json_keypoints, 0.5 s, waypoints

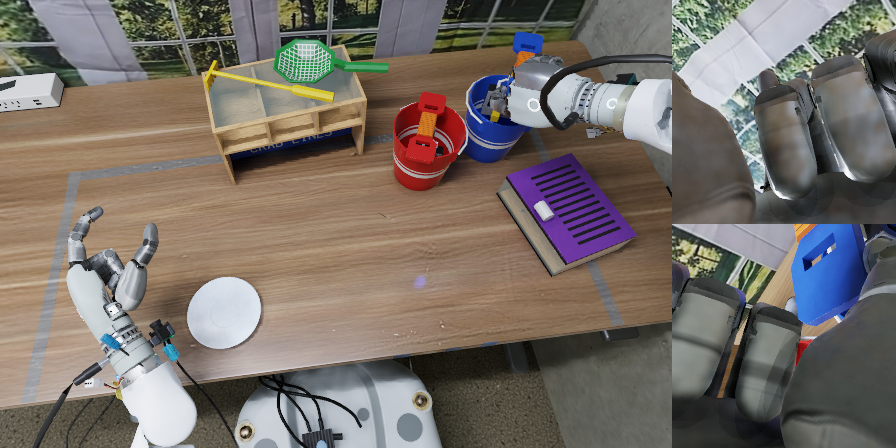R 648 -395 226, 84 -38 -39, -41 -91 1, 47, tips -62 -134 235, -58 -194 236, -23 -142 136, -2 -144 133, 17 -150 125. L 497 266 207, 89 -45 -6, 45 89 -1, 75, tips -88 121 221, -90 210 221, -45 148 126, -24 151 123, -4 157 116. Camera 158 3 772, 46 -6 -89, -15 -99 -1
{"right": {"points": [547.5, -349.6, 273.0, 661.8, -364.2, 225.6, 634.5, -425.3, 226.0], "thumb": [-61.6, -133.9, 234.7], "index": [-58.5, -193.8, 236.3], "middle": [-23.2, -142.5, 136.3], "ring": [-2.2, -144.2, 133.0], "little": [17.5, -150.2, 125.2]}, "left": {"points": [389.6, 319.6, 213.9, 518.0, 308.5, 206.2, 475.2, 223.2, 207.0], "thumb": [-88.0, 121.2, 220.7], "index": [-89.9, 209.9, 221.2], "middle": [-44.9, 148.0, 125.8], "ring": [-24.1, 150.6, 123.1], "little": [-4.4, 156.8, 115.8]}}

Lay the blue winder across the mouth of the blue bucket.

{"right": {"points": [546.6, -349.7, 223.5, 651.0, -385.8, 175.4, 642.8, -404.0, 175.5], "thumb": [-61.7, -133.8, 234.7], "index": [-58.7, -194.4, 236.4]}, "left": {"points": [390.3, 319.8, 213.4, 519.1, 308.4, 206.6, 474.7, 221.8, 206.6], "thumb": [-88.0, 121.5, 220.7], "index": [-89.7, 209.4, 221.3], "middle": [-44.9, 148.0, 125.7]}}
